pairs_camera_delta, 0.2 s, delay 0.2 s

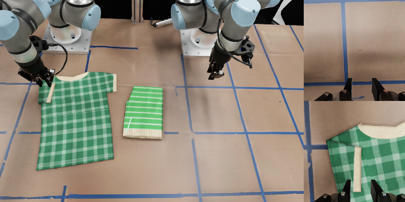R -447 -72 848, -7 50 86, 100 2 6, 32. L 247 -111 846, -7 50 87, -1 87 -50, 32. Camera 810, 7 -50 -86

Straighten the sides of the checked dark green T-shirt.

R: position x=-2 y=+14 z=+27 rotation rx=+0.2 ry=+0.1 rz=+0.1 grip=-1 | L: rotation rx=+0.0 ry=+0.0 rz=+0.0 grip=-1
